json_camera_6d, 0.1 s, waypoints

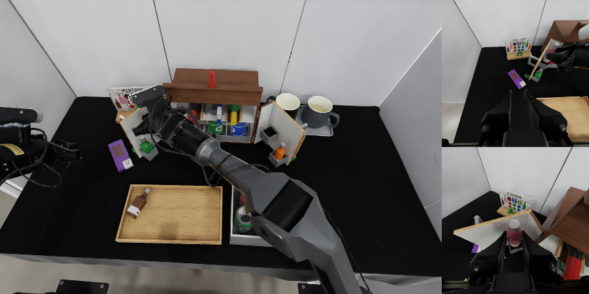R -191 -89 643, -47 -25 84, 83 -46 32, 27. L -341 2 500, 3 -15 99, 100 4 -3, 22. Camera 638, 0 -57 -82
{"right": {"position": [-0.191, -0.089, 0.643], "rotation": [-0.310, -0.849, -0.428, 0.826, -0.464, 0.321], "gripper": 0.027}, "left": {"position": [-0.341, 0.002, 0.500], "rotation": [0.034, -0.989, -0.146, 0.999, 0.038, -0.027], "gripper": 0.022}}

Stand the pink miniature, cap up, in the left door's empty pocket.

{"right": {"position": [-0.191, -0.084, 0.651], "rotation": [-0.308, -0.845, -0.437, 0.823, -0.467, 0.324], "gripper": 0.021}, "left": {"position": [-0.341, 0.003, 0.500], "rotation": [0.042, -0.989, -0.142, 0.998, 0.048, -0.033], "gripper": 0.023}}
